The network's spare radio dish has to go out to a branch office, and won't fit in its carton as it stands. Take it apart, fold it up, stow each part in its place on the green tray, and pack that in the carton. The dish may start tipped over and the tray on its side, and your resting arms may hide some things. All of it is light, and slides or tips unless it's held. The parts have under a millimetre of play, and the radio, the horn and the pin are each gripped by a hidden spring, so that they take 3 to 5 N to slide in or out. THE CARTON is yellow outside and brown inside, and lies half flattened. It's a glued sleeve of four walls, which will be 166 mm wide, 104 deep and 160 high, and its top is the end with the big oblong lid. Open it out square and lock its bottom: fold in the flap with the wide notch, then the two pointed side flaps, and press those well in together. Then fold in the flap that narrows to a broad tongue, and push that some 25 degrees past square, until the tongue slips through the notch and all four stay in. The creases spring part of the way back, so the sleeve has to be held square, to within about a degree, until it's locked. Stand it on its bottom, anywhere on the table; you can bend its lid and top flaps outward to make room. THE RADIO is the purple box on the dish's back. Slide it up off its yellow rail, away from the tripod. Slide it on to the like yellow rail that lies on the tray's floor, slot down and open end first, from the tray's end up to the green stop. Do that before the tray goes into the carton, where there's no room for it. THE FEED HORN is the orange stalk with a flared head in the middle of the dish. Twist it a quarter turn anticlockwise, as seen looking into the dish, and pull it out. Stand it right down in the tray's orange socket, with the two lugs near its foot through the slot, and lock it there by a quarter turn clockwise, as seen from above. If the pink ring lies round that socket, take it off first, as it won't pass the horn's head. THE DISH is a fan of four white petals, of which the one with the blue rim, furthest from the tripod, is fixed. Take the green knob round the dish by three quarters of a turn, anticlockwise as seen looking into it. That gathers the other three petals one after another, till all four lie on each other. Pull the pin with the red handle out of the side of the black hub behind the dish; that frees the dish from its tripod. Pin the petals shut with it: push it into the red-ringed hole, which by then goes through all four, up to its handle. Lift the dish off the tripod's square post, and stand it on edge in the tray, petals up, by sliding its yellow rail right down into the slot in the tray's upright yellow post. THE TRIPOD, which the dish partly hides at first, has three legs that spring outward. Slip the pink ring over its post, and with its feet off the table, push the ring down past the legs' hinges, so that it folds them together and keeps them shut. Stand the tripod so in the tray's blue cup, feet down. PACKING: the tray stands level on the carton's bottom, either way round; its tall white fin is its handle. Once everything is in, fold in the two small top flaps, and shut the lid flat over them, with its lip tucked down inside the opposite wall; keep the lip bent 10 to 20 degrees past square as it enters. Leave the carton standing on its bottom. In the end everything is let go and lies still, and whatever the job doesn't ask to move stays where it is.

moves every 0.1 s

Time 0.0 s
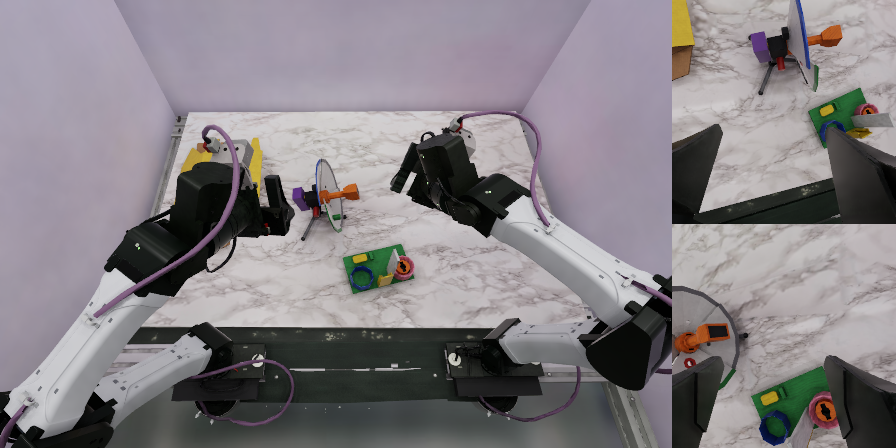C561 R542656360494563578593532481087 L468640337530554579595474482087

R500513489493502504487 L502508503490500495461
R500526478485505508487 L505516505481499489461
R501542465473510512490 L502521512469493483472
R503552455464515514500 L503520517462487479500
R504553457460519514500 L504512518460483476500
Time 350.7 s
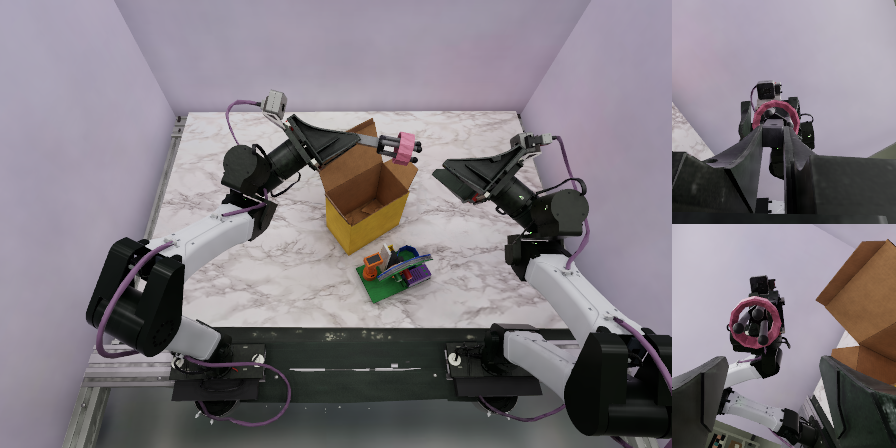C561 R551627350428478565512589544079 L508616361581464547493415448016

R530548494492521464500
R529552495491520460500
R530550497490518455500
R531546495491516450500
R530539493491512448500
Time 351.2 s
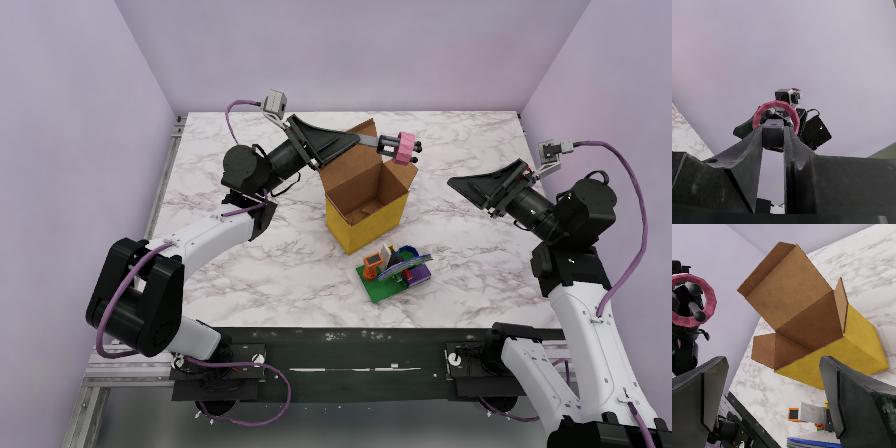C561 R560635348441509580560571536079 L508616361581464547492415448016

R530534492491508448500
R527530493490502450500
R524527494490498452500
R524529495488494455460
R524531495486491456460
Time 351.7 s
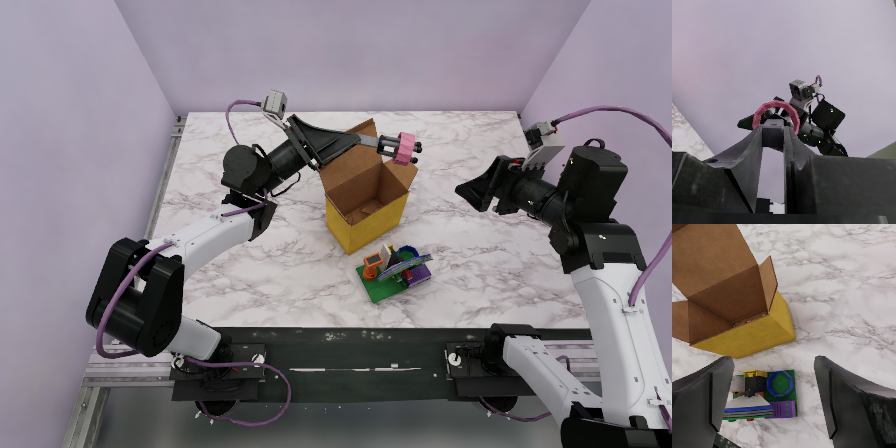C561 R567640350456543579589531533056 L508616361581464547492415448016

R529533493485490460460
R532532490486488463475
R531529487489490472480
R528526486491491480490
R520516488495495488500
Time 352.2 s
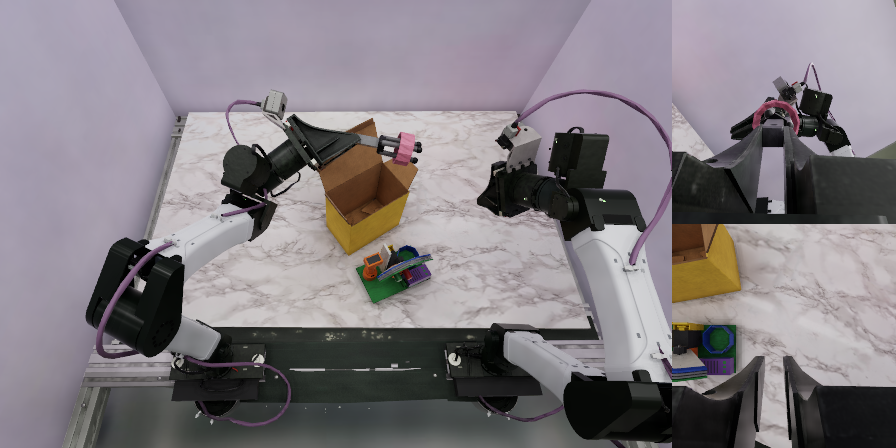C561 R577650349468566568591503541018 L508616361581464547492415448016

R511508491497497493500
R503505492497497497500
R501504493497499498500
R501504493497499499500
R501503493497500500500
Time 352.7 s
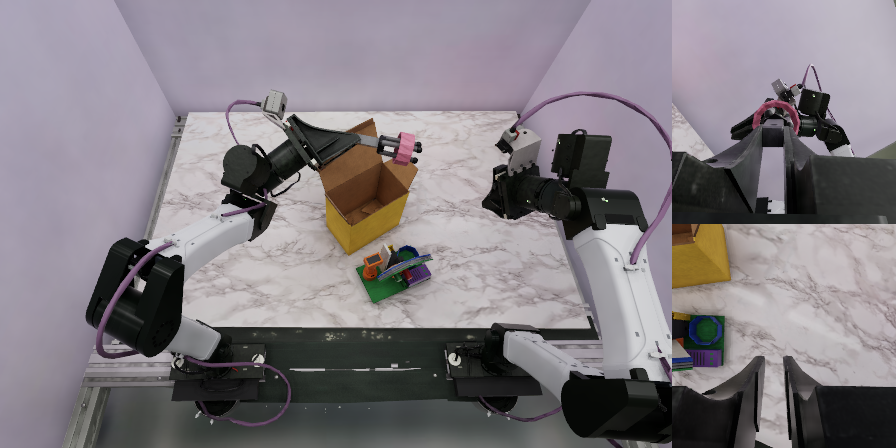C561 R579651348469568566590499544018 L508616361581464547492415448016

R501503494
R500502496
R500500498
hold
hold
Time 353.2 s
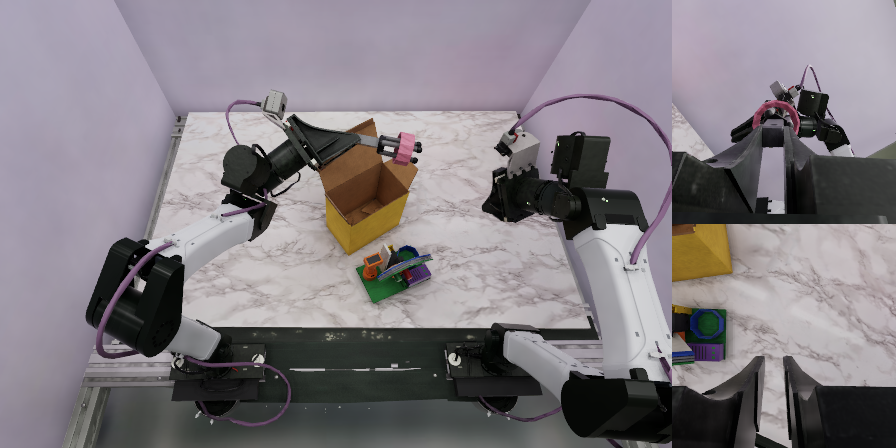C561 R579652347469570565590500544018 L508616361581464547492415448016

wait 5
L500502502500499501490
L500503504500498501490
L510518502499495507490
L519533501498492513490
L532551492499492528490
L542563482500493540490
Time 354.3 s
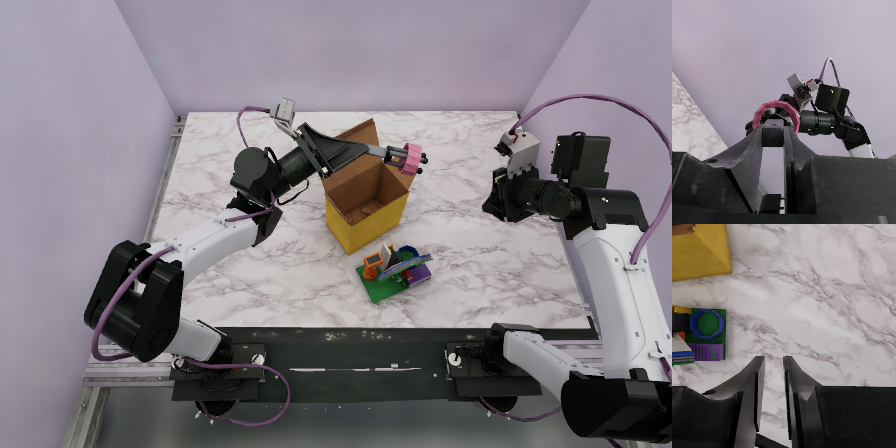C561 R579652347469570565590500544018 L514624359583475550504414449016

L540556477505496547490
L534547476509500549490
L526532482513504548490
L520525483515507546490
L517525483516510545490
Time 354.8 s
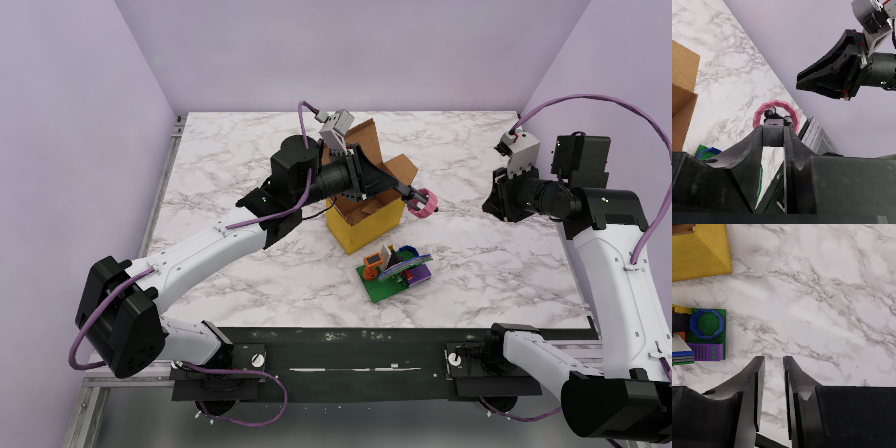C561 R579652347469570565590500544018 L527633349588512545541433439016

L516529482516514545490
L516535484515517545490
L514538485514519545490
L511536485515522543490
L510532484515524541490
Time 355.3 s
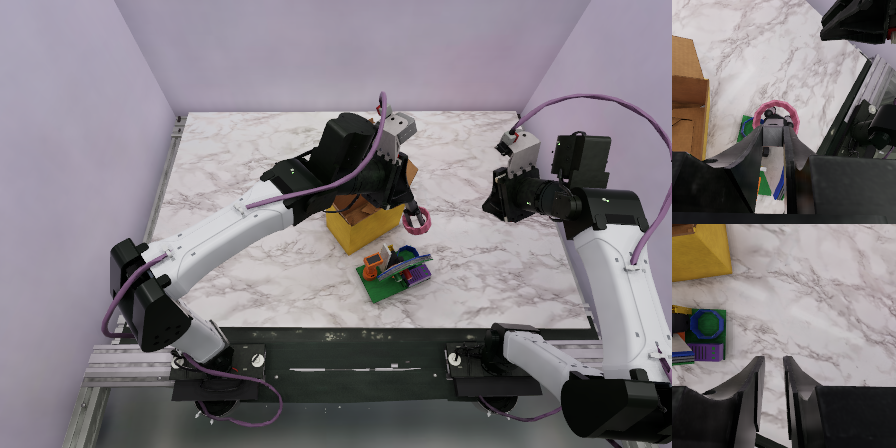C561 R579652347469570565590500544018 L535638344583545534550468420016

L512527485515525537490
L515524487515525533490
L516523489513523527490
L516524492512521523490
L511527494508515516490
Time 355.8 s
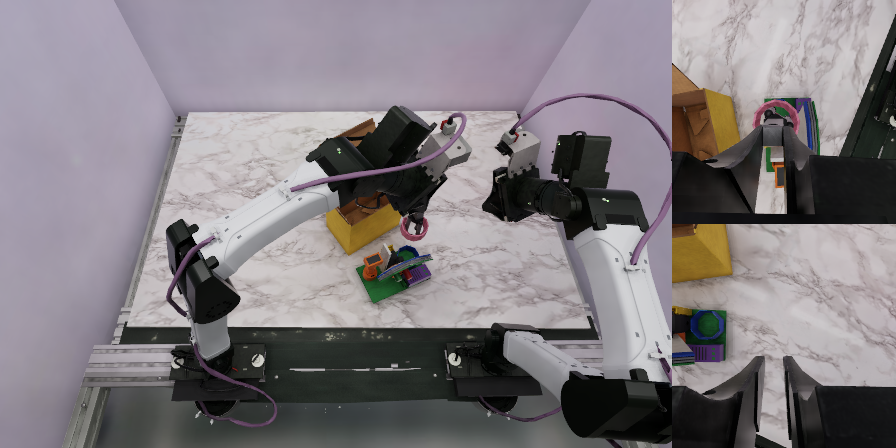C561 R579652347469569565590500544018 L543643341573564523534495406016

L509528496506511510490
L503538497503507507490
L500549498501504506490
L501550498501503504490
L503537499503503500490
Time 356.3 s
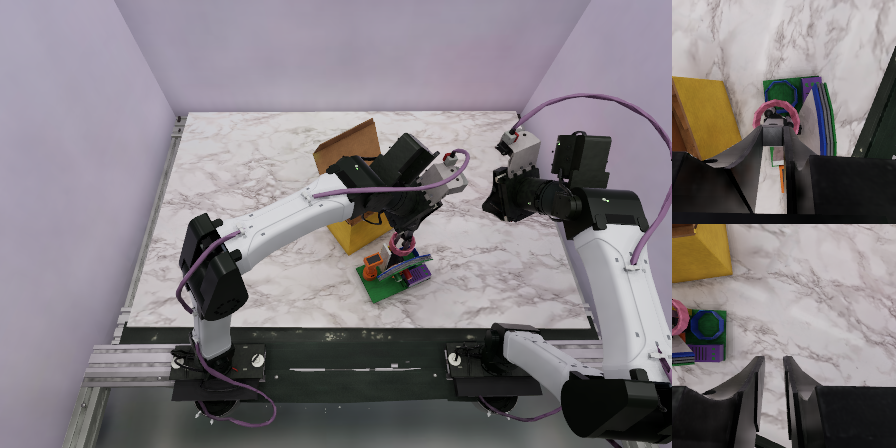C561 R579652347469569565590500544018 L542660340566573518530497405016

L507518502505503496490
L508509502505503495490
L508509502504503497490
L506509501503503499490
L505508500502503500490
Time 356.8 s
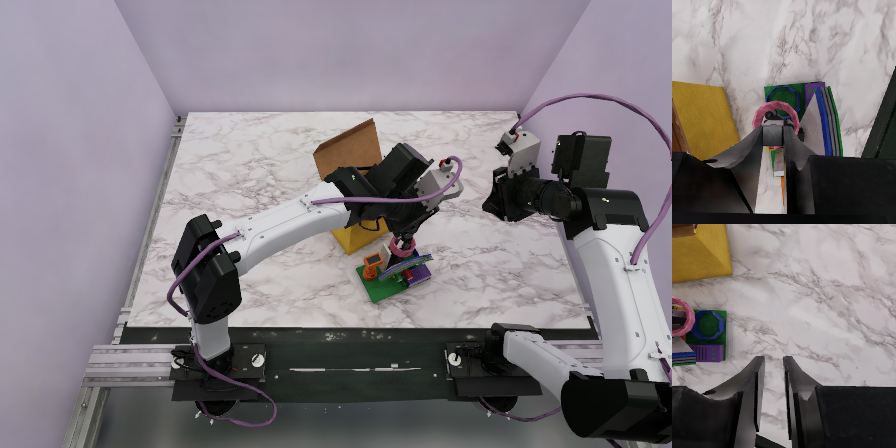C561 R579652347469569565590500544018 L543664340569570520529499404016

L505508500502503500490
L505508500502503501490
L505508500502503501490
L504508500502503501490
L504508501502502501490
L504508501
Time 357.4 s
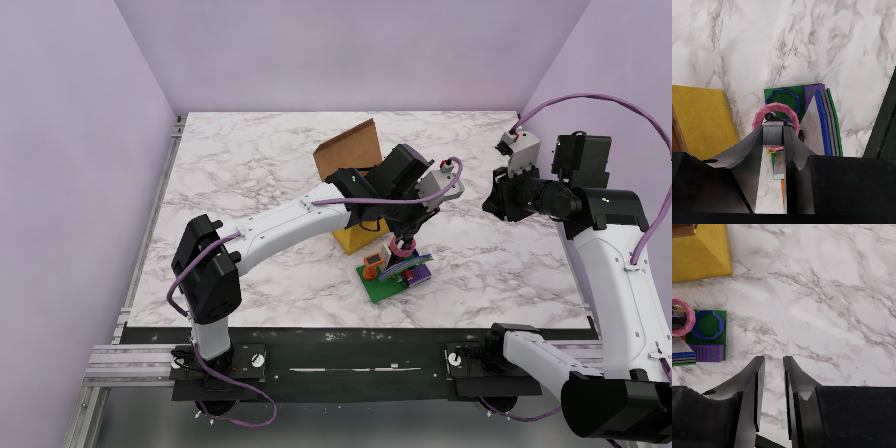C561 R579652347469569565590500544018 L543664340570569520528499404016

L502508501
L502507501
L502507501
L501507501
L501507501
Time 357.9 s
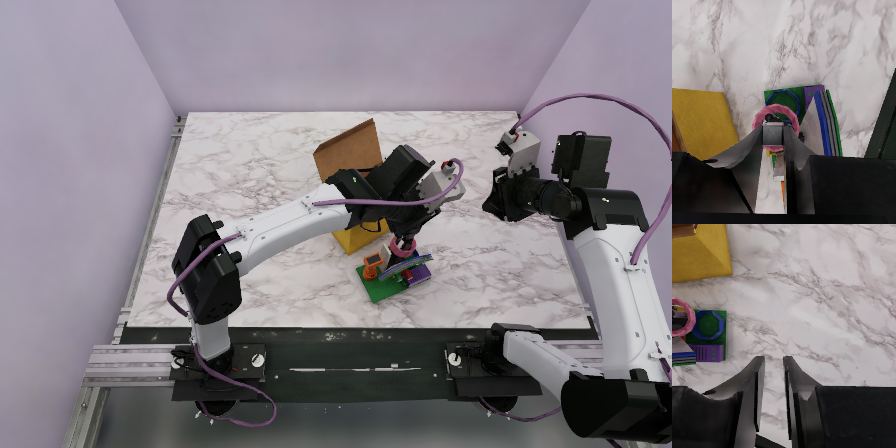C561 R579652347469569565590500544018 L544664340570569520527500404016

L501507501
L500507501
L499506501
L498506500
L498506500
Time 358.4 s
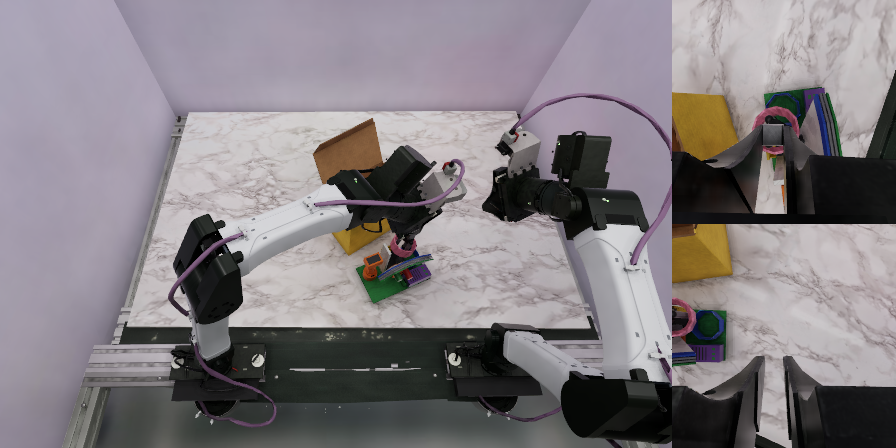C561 R579652347469569565590500544018 L545664340571568520527500404016

L497506500
L497506500
L495501500498499501490
L494497500
L497495500497498497490
L501494499497498494490
L504498499497498492490
L506501497497499492490
L503501497496498494490
L500504496496498496490
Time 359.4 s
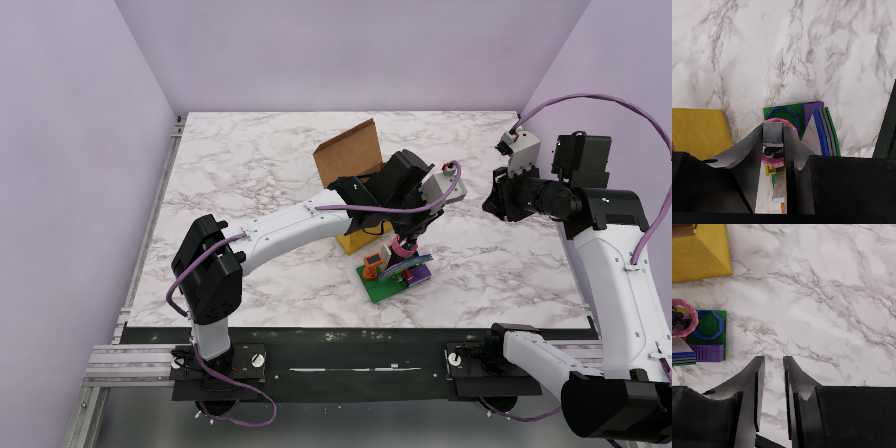C561 R579652347469569565590500544018 L548665341575563521526500403016

L497506495495498498490
L495508494495498499490
L493507494494498501490
L491509493494498502490
L490512493494498503490
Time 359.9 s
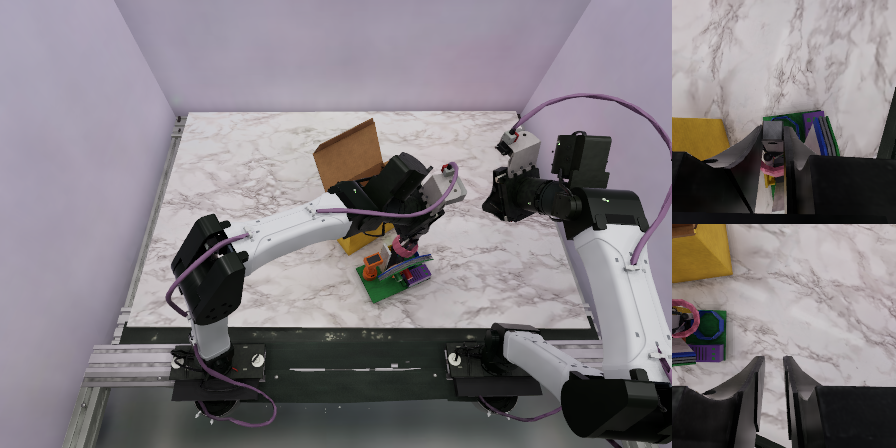C561 R579652347469569565590500544018 L550666341578558521526500403016

L490515493494498503490
L489514492493498504490
L488513492493498505490
L486513491492498506490
L486513491492498506490
L486512491492498506490
L486512491492498506490
L486513491492498506490
L486512491492498506490
L490507494495499504490
L495501497498499502490
L497495499499500501490
L499489500500500500490
L499483499
L498477500
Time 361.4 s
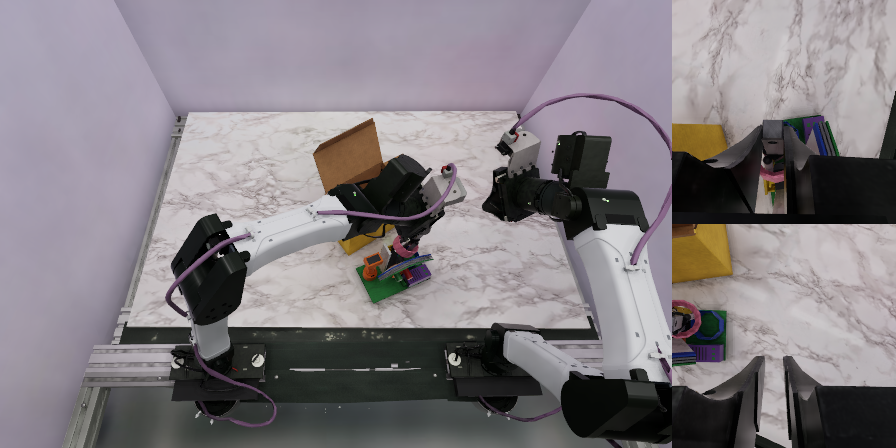C561 R579651347469569565590500544018 L550666341580557521525501403016

L499474500
L500471500
L498470500501499493490
L496470500503498487490
L494470499504498481490
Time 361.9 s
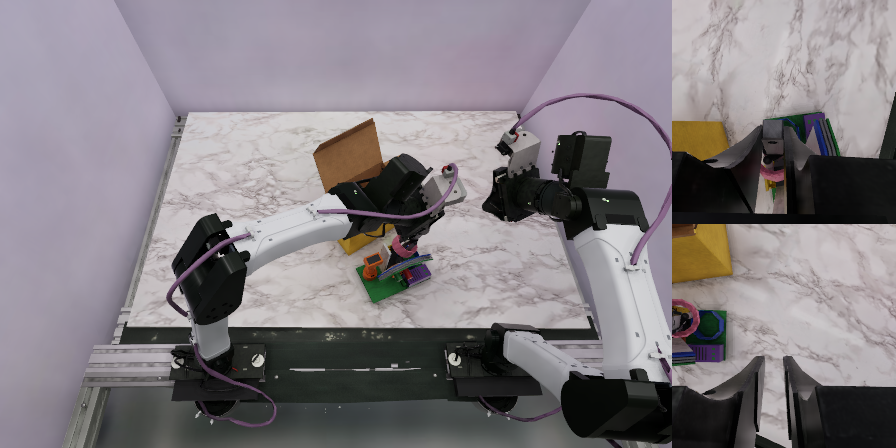C561 R579651347469569565590500544018 L550666341580556521525501403016

L493465498505497477490
L494468498504497476490
L497472499503497475490
L500477499503498476490
L503481499503499477490
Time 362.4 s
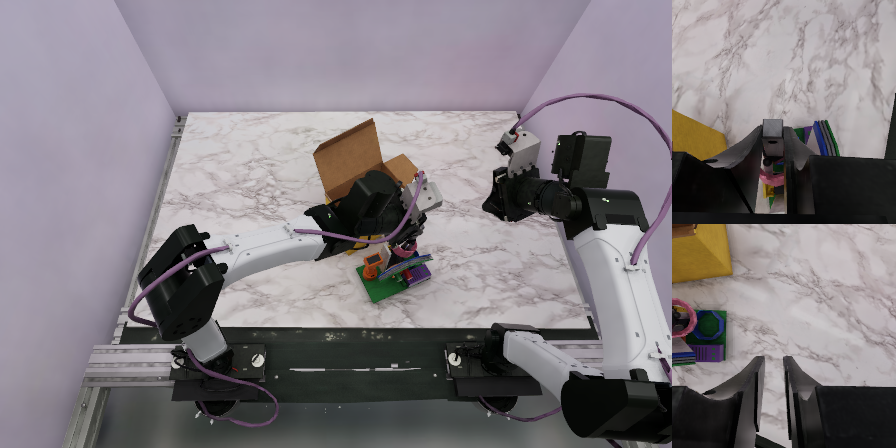C561 R579651347469569565590500544018 L546664340589537528529502404016

L504483499502500481490
L503483499500500486490
L502483499499501491490
L501483499498501494490
L501483499498501494490
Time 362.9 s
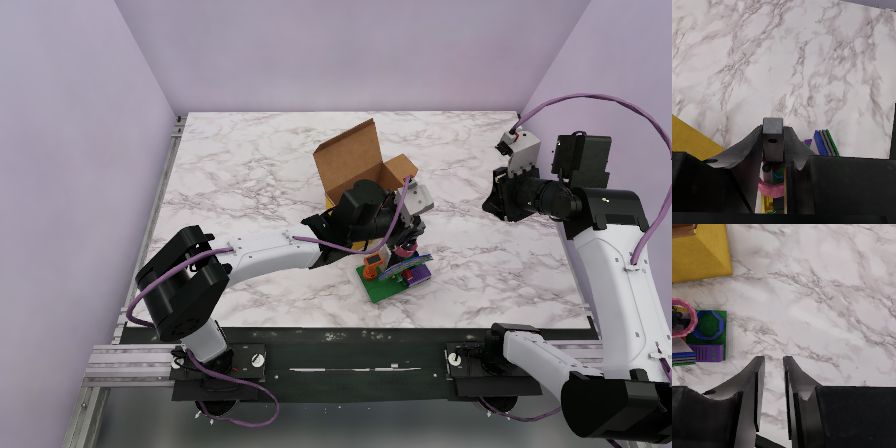C561 R579651347469569565590500544018 L546664340592528529530502405016

L501483498498501495490
L502484497498501495490
L502484497499501495490
L502485498500501496490
L502486498500501496490
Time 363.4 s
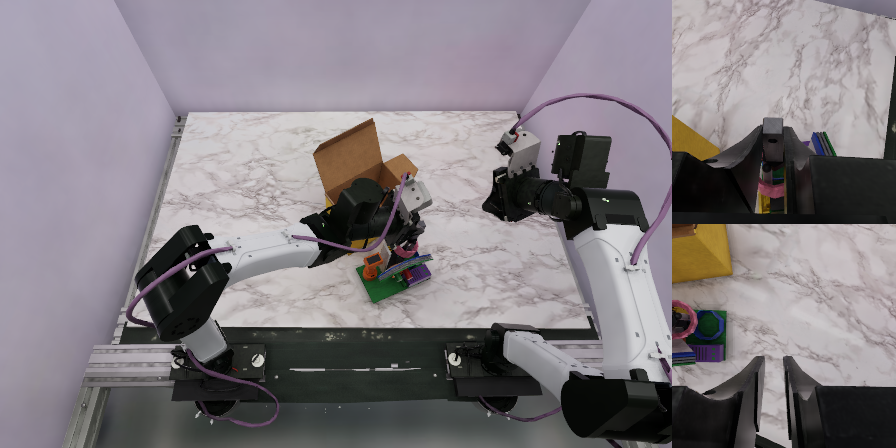C561 R579651347469569565590500544018 L546663340592526528530498404016

L501487499
L500488501502500498490
L500490502503499499490
L500494503
L501497503
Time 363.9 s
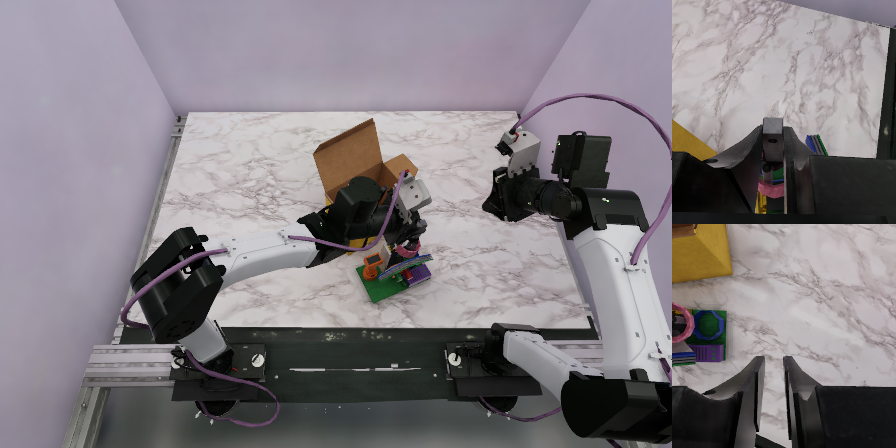C561 R579651347469569565590500544018 L546660339593524527529497404016

L501499503
L501499503
L501499503
L501499502
hold
hold
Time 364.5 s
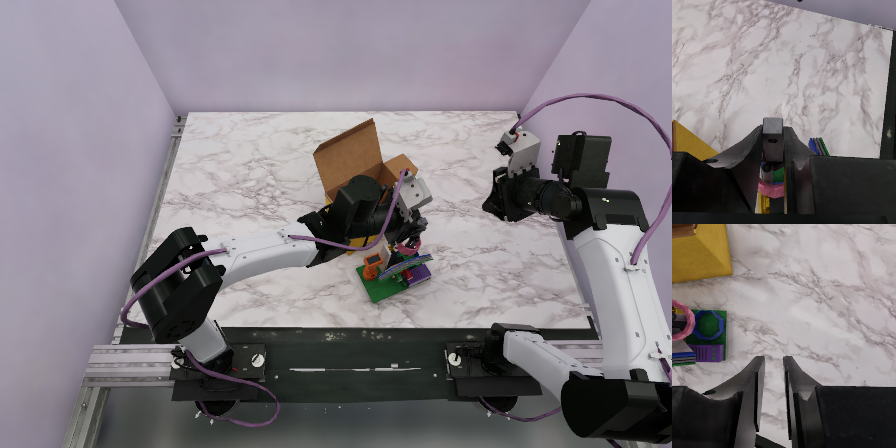C561 R579651347469569565590500544018 L547659340593523528530498404016

L501503500
L501503499
L501502499
L501503499
L501503499
L500503499
L500504499
L500504499
L502502499500501498490
L503501499501502496490
L505500499502503494490
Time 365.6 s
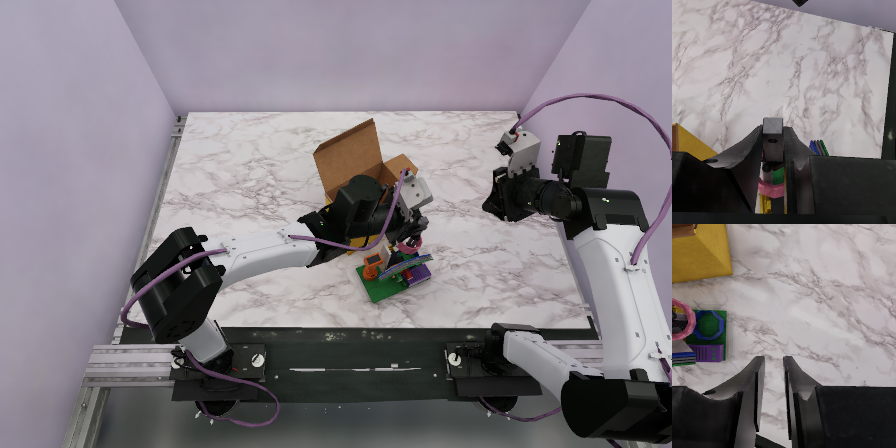C561 R579651347469569565590500544018 L547658341593522529529500404016

L505501498503504492490
L505507497502505492490
L503512496502505493490
L501518496500504495490
L499521497499502497490
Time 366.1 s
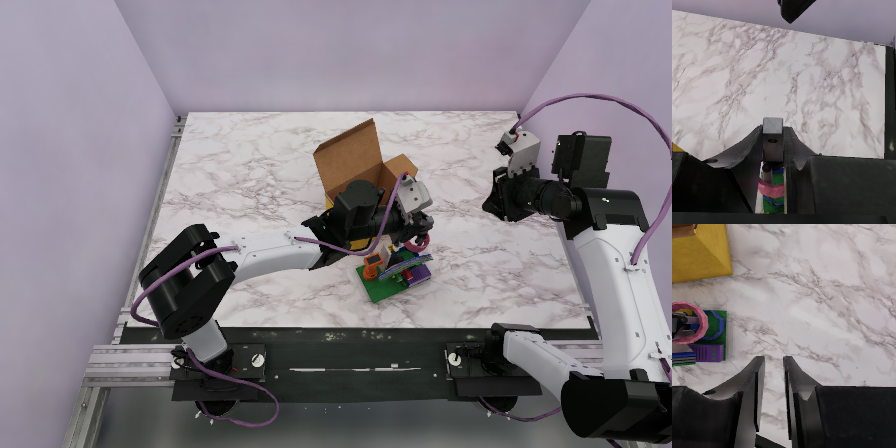C561 R579651347469569565590500544018 L550658340596513526526502403016

L498522498
L497523499
L496519498
L496519498
L495518498
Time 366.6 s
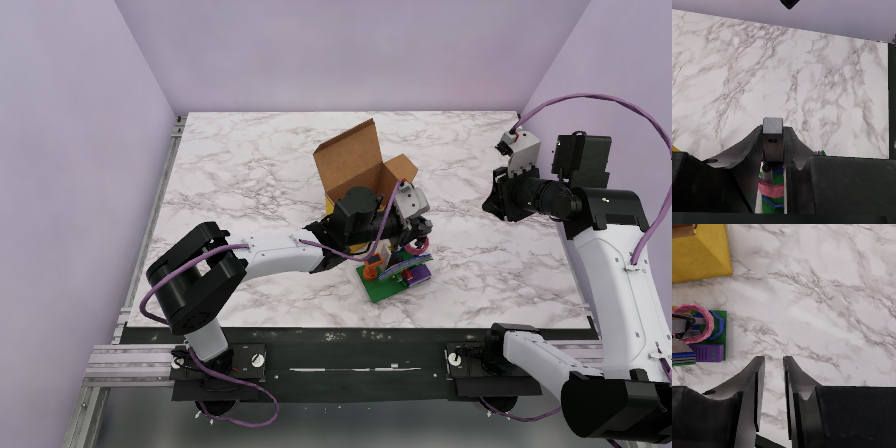C561 R579651347469569565590500544018 L550662340596512526525502403016

L496519498
L495523498
L495523498
L495522498
L495518498
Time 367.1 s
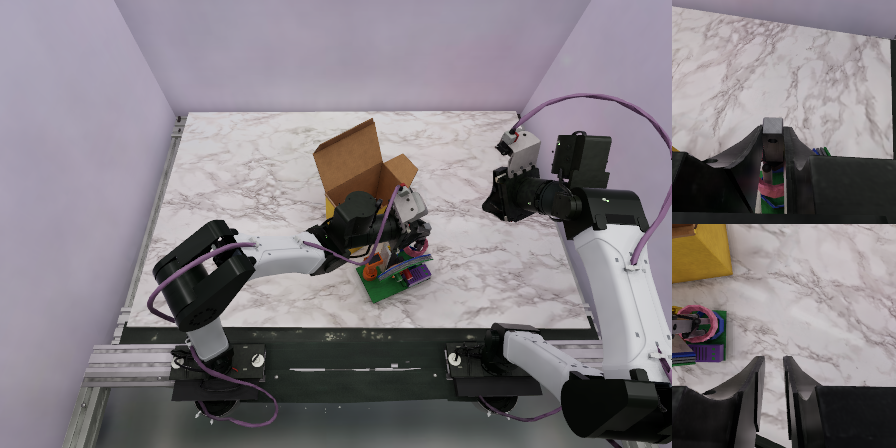C561 R579651347469569565590500544018 L550665340596512526525502403016

L495514498
L495512498
L494512497
L494512497
L494513497
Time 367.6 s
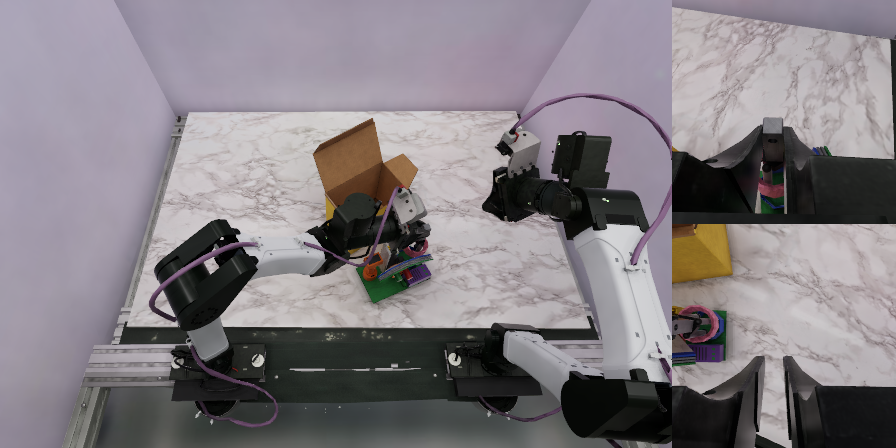C561 R579651347469569565590500544018 L550667340596511525525502403016

L495511498
L497506500
L499502500
hold
hold
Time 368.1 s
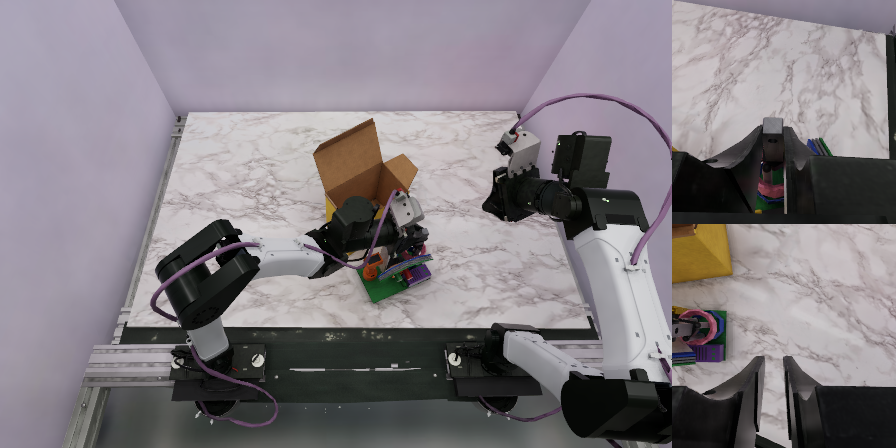C561 R579651347469569565590500544018 L549669339596512524524500403016

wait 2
L498501503
L497501504
L497502504
L498504502
L499507499500501499490
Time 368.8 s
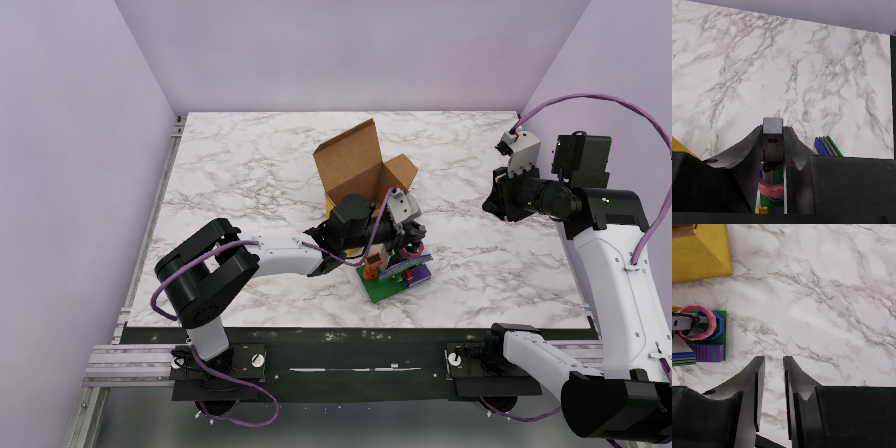C561 R579651347469569565590500544018 L548669341596512525525500403016

L499510499
L499511499
L500510499
L501508498500500501490
L501507497500501503490
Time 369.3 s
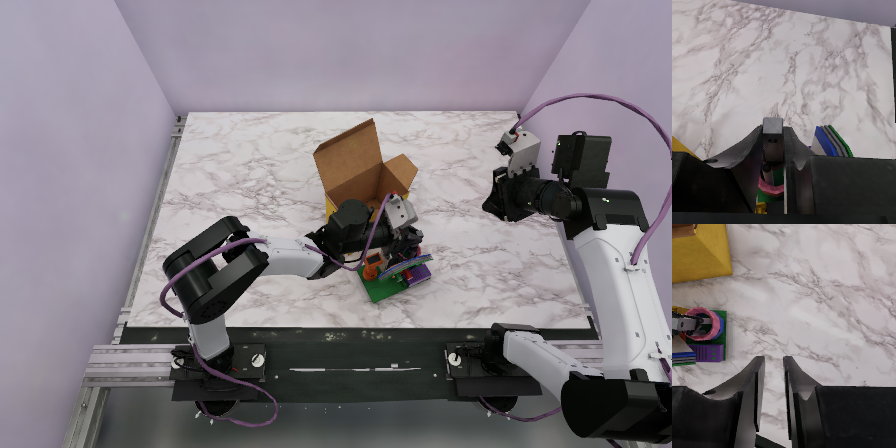C561 R579651347469569565590500544018 L548674340596512524524499403016

L501506497500500504490
L500508498499500506490
L499509498499500507490
L499510498499500508490
L499509499499500507490
L500506499500500506490
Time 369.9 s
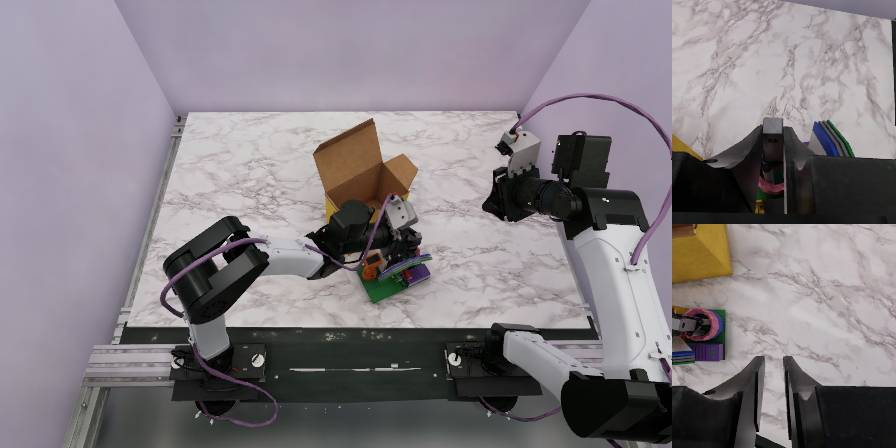C561 R579651347469569565590500544018 L547675340596515524524498403016

L500504499500500506490
L500505500500500506490
L500505500500500506490
L500505499500500505490
L499505499500500504490
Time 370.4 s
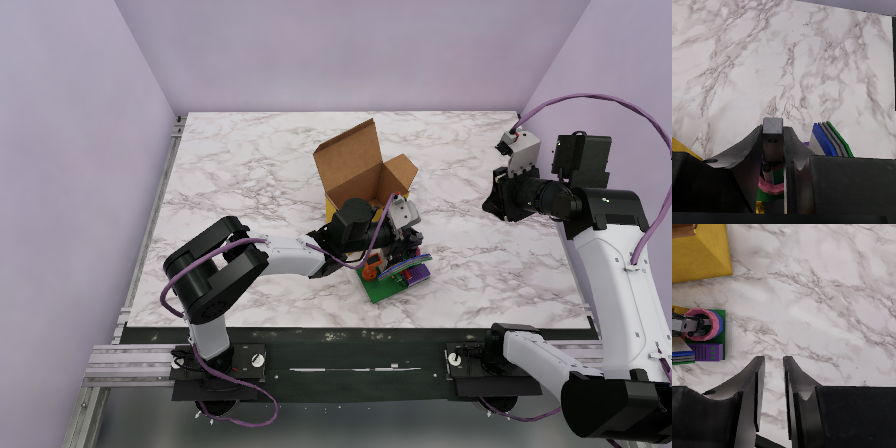C561 R579651347469569565590500544018 L548675339596517523523499403016

L498505499500499503490
L497504499499499503490
L497504500
L497504501
L498504501
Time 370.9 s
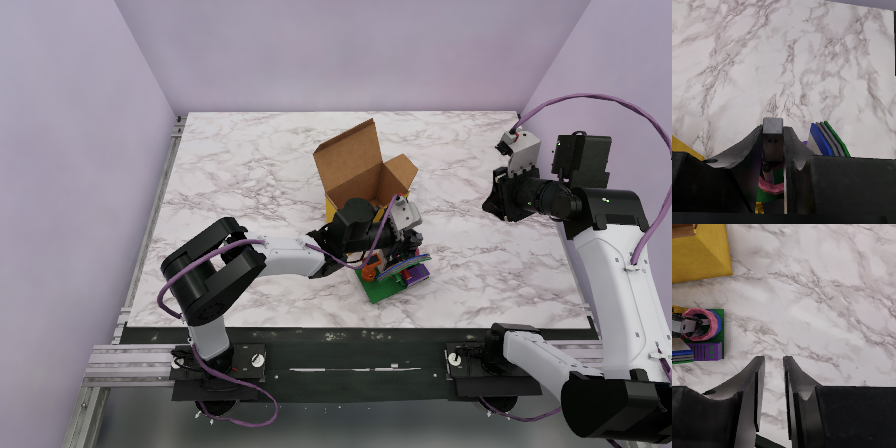C561 R579651347469569565590500544018 L548675339596518523523500403016

L498504501
L499504501
L498504501
L498504501
L499504501
L499504500
L499504500
L499504500
L499504500
L499504500
L499504500
L499503500
L499503499
L497503500
L494504502
L494504502
L493502500
L492501500
L492501500
L493501499
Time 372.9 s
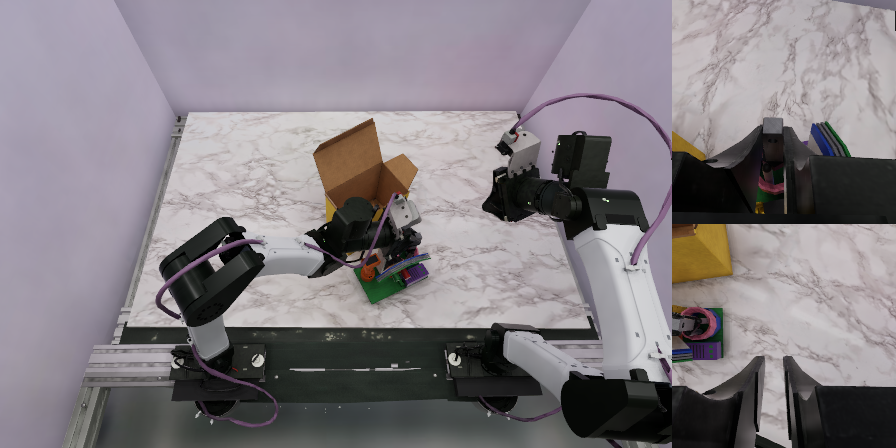C561 R579651347469569565590500544018 L547675340595519524524499403016

L494501498500501500515
L495501498500501500515
L496501498501501500514
L502494497502502498500
L503494496502502498500
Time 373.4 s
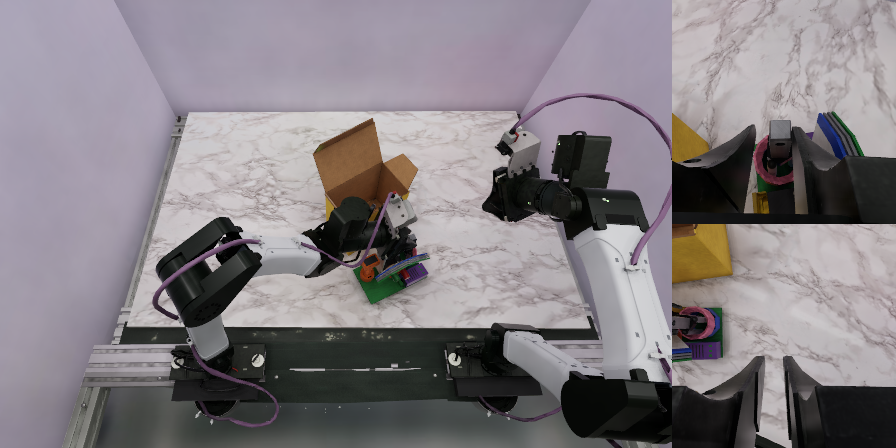C561 R579651347469569565590500544018 L545677340594522525526498404030

L503494497502502498500
L503494498502502498500
L502495499502502498500
L502495499502502498500
L502495499502501498500
L502495499
L502496500
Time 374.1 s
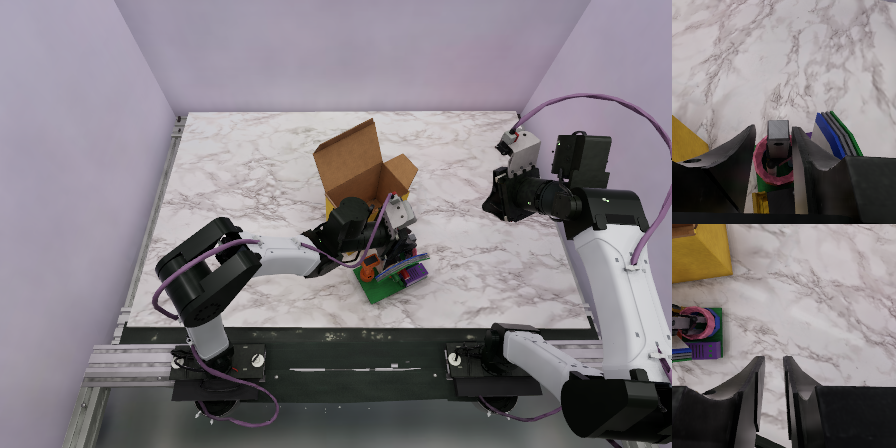C561 R579651347469569565590500544018 L545677340595521524525499403030

L502496500
L502496500
L502496500
L502496500
L502496500
L502496500
L502496500
L502496500
L502496501
L501497501
L501497502
L501497502
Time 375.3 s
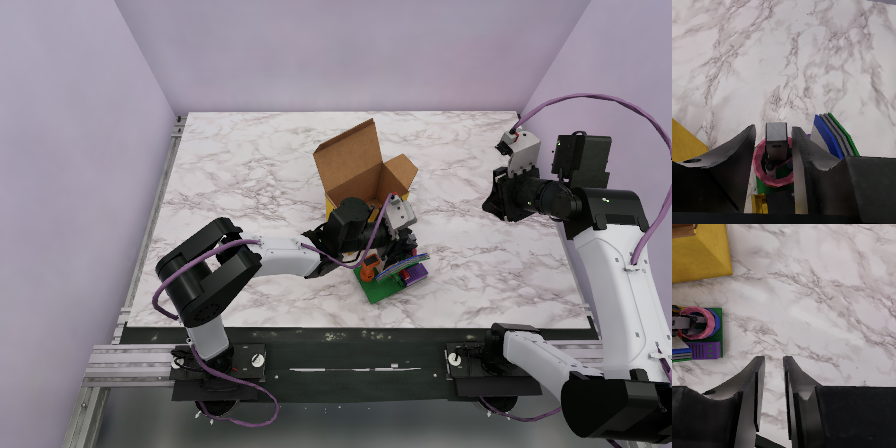C561 R579651347469569565590500544018 L545676340595520524525499403030

L501498501
L500498501
L500499501
L500499501
L500498501
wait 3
L499495497498500502500
L497491494496501505500
L496476493496501505500
L496461493497501504500
L496455497498499502500
